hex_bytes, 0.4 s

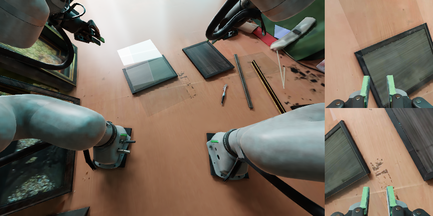R 239 329 526, -34 87 35, 92 38 -5, 28. L -348 332 551, 33 85 40, 92 -38 6, 28. Camera 600, -3 91 41, 100 3 0

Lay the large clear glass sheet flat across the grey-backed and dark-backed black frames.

8C37289F98BC79884EB1E87076996F72C7C174DB0F
